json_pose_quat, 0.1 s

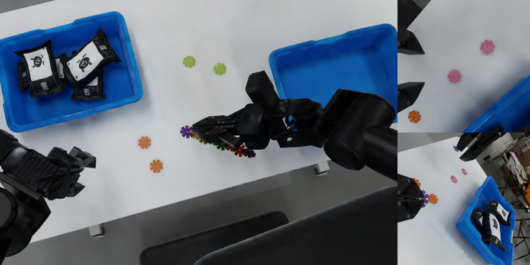R 351 -6 115, 28 80 -53, 77 -52 -37, 2. L 324 261 100, 8 -9 -99, 72 -69 12, 43. Camera 149 49 1008, 21 -6 -97, -26 -97 0
{"right": {"position": [0.351, -0.006, 0.115], "rotation": [0.361, -0.810, -0.333, -0.321], "gripper": 0.002}, "left": {"position": [0.324, 0.261, 0.100], "rotation": [0.057, 0.919, 0.391, 0.021], "gripper": 0.043}}

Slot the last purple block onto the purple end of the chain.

{"right": {"position": [0.355, -0.009, 0.115], "rotation": [0.393, -0.813, -0.308, -0.300], "gripper": 0.000}, "left": {"position": [0.316, 0.297, 0.094], "rotation": [0.043, 0.923, 0.382, 0.021], "gripper": 0.044}}
